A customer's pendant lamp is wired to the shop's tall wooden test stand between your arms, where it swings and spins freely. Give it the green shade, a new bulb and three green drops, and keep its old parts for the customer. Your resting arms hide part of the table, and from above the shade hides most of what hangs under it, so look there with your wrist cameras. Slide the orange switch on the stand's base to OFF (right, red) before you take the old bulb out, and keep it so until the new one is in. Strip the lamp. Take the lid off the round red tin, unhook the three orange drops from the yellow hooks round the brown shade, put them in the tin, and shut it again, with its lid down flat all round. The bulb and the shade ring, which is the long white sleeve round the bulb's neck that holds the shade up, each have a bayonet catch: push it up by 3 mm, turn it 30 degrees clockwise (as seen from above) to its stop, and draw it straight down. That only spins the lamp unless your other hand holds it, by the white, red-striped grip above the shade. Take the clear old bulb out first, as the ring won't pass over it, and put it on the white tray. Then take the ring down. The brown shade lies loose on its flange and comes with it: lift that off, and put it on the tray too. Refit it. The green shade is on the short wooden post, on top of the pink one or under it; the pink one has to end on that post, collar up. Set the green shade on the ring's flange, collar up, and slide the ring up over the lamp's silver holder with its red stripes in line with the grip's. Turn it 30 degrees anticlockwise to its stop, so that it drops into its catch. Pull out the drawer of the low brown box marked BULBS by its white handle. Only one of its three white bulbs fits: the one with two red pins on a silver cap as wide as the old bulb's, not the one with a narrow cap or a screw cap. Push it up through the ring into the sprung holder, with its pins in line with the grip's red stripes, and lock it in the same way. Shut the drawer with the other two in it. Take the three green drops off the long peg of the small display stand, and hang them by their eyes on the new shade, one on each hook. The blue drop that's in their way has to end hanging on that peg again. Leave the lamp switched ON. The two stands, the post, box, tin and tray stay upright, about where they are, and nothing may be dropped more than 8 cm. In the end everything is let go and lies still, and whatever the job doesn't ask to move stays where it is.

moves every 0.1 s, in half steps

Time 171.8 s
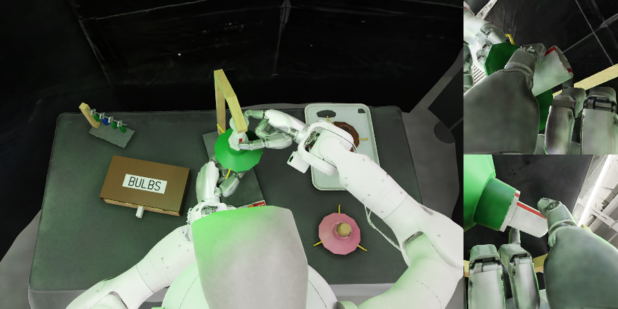C566 R507711352407521471525480405044e614709283 L508741352572521566432511572040e427739252

L500510500e534524460
L501510499
L501508499
L501506499e507504493
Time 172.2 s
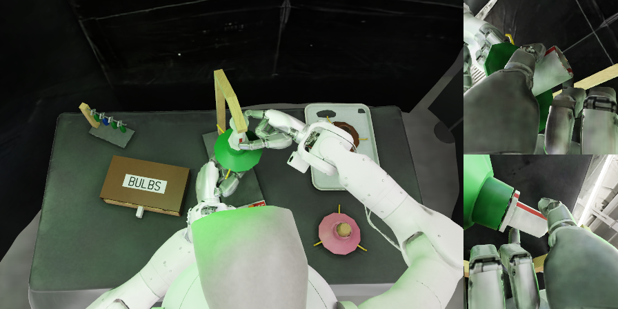C566 R507711352407521471525480405045e614709282 L508742352572520566431510572040e431741248

L501506499e507504493
L501506499
L500504500
hold
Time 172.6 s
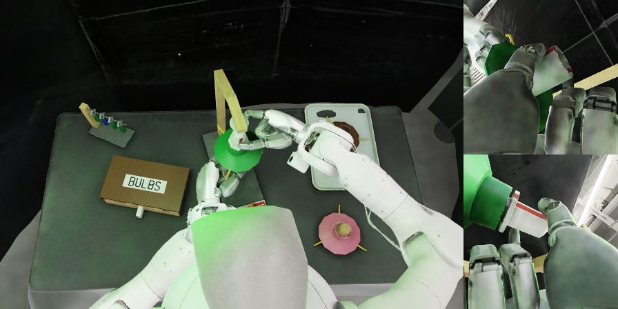C566 R507711352407521471525480405045e614709282 L508742352573520566432511572040e432742247

hold
L500504500
L501504499
L501504499e517510483
Le517508483
L501504499
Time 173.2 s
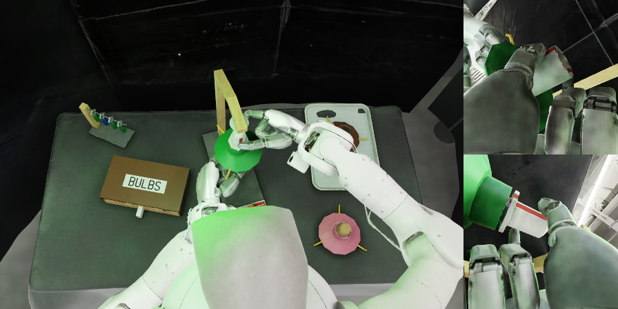C566 R507711352407521471525480405045e614709283 L509742352572520566431511572040e434743245

hold
hold
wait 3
L500504500499500501527
L500504500499500501527
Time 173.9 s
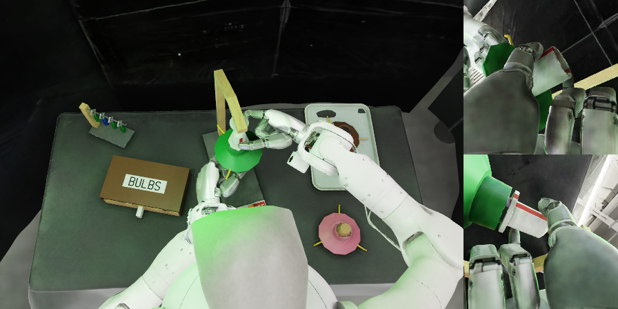C566 R507711352407521471525480405045e614709283 L509743352572521566431511572052e434743245

L500500500500500500517
hold
hold
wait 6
L482502485e491500475
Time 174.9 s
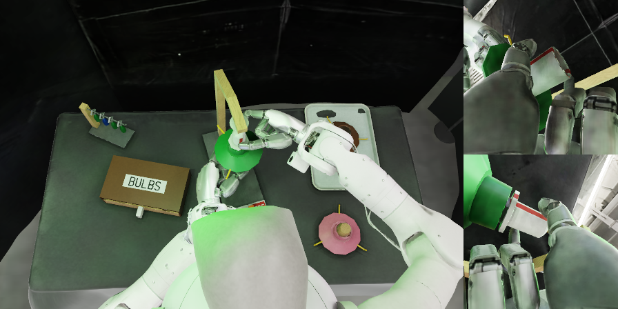C566 R507711352407521471525480405045e614709283 L508743351572521566431511572061e433743243

L450504457e475496431
L446506449e474492424
L474506472e487494462
L496504493
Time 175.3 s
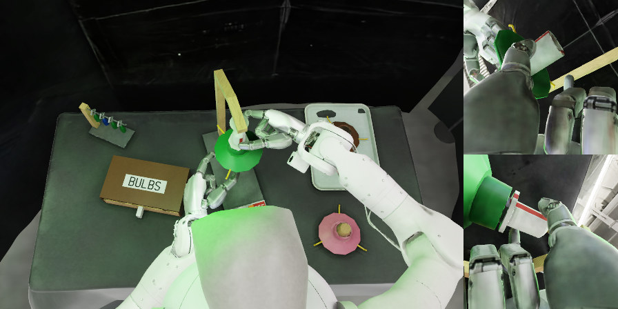C566 R507711352407521471525480405045e614709283 L500743344572521566431511572061e430742233

hold
hold
hold
L501500499500500500475
L501500499500500500475
